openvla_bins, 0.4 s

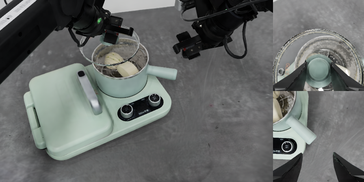R 135 -95 582, -20 27 94, 87 -39 30, 44. L -71 -144 610, 24 0 97, 93 29 -23, 30. Camera 620, 0 -61 -79

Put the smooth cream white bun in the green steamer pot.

128 128 127 128 128 128 121 138 128 129 128 131 132 0
